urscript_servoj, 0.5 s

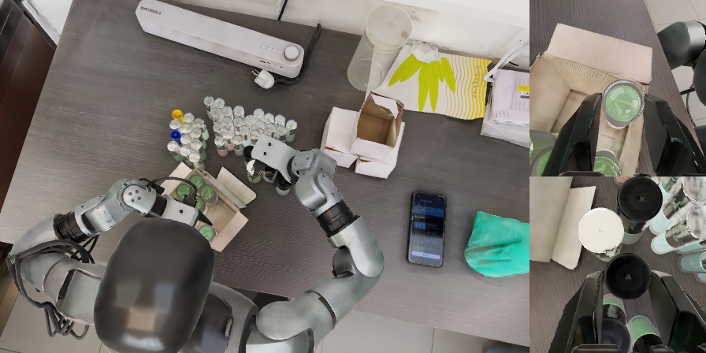R joints -63 -44 43 -1 17 53 58, 306 -65 82, 11 49 -87, 97 -24 -2, 30. L joints -21 61 -23 -43 -22 35 -61, 142 39 100, -15 -76 -63, -98 19 1, 29. Camera 81 -98 975, 22 5 -97, 23 -97 0
servoj([-1.1077, -0.7700, 0.7448, -0.0246, 0.2944, 0.9216, 1.0173]) # right
rq_move(162) # right
servoj([-0.3671, 1.0634, -0.4097, -0.7479, -0.3770, 0.6107, -1.0706]) # left
rq_move(164) # left

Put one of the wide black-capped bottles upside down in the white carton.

servoj([-1.2760, -0.8738, 0.7147, -0.1060, 0.3506, 1.0341, 1.1745]) # right
rq_move(222) # right
servoj([-0.3553, 1.1059, -0.2125, -0.7351, -0.5503, 0.6141, -1.1581]) # left
rq_move(131) # left
